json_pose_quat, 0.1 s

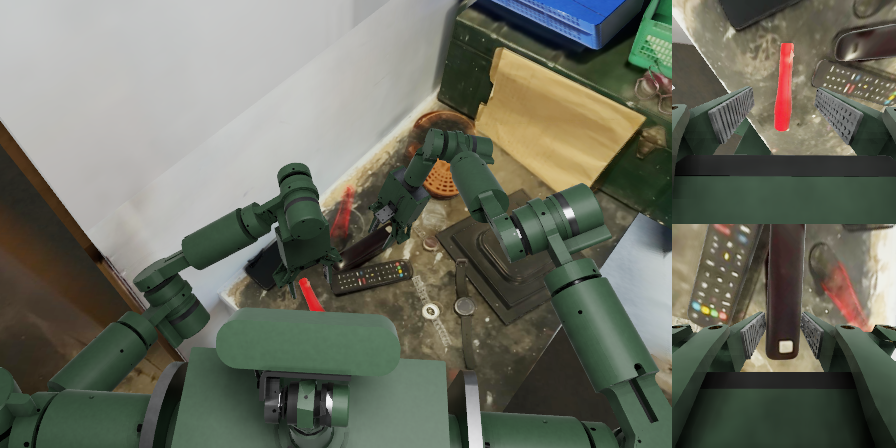R 544 -105 38, -1 22 -98, 76 63 13, 45. L 379 48 94, -8 -4 -100, 49 -87 0, 73. Camera -123 -34 1145, 53 3 -85, 5 -100 0
{"right": {"position": [0.544, -0.105, 0.038], "rotation": [0.052, -0.417, -0.902, -0.097], "gripper": 0.045}, "left": {"position": [0.379, 0.048, 0.094], "rotation": [0.010, 0.966, 0.256, -0.046], "gripper": 0.073}}

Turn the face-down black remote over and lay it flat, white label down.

{"right": {"position": [0.544, -0.105, 0.051], "rotation": [0.052, -0.416, -0.902, -0.098], "gripper": 0.039}, "left": {"position": [0.379, 0.047, 0.094], "gripper": 0.075}}
